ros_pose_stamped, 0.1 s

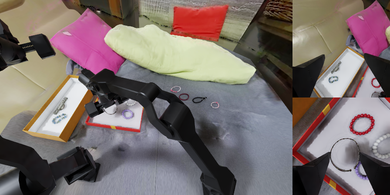R 273 220 57, 23 17 -96, 63 -78 1, 58. L 266 440 329, 63 49 -60, 62 -79 0, 86. Camera -45 4 570, 61 7 -79, 11 -99 0
right_pose: {position: {x: 0.2735, y: 0.2196, z: 0.0573}, orientation: {x: -0.932, y: -0.333, z: -0.137, w: 0.043}}
right_gripper: {position: 0.0582}
left_pose: {position: {x: 0.2657, y: 0.4401, z: 0.3291}, orientation: {x: -0.844, y: -0.292, z: -0.425, w: 0.144}}
left_gripper: {position: 0.0855}

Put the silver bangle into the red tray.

right_pose: {position: {x: 0.2748, y: 0.2308, z: 0.0352}, orientation: {x: -0.931, y: -0.333, z: -0.139, w: 0.046}}
right_gripper: {position: 0.0530}
left_pose: {position: {x: 0.2657, y: 0.4401, z: 0.3292}, orientation: {x: -0.844, y: -0.292, z: -0.426, w: 0.145}}
left_gripper: {position: 0.0857}
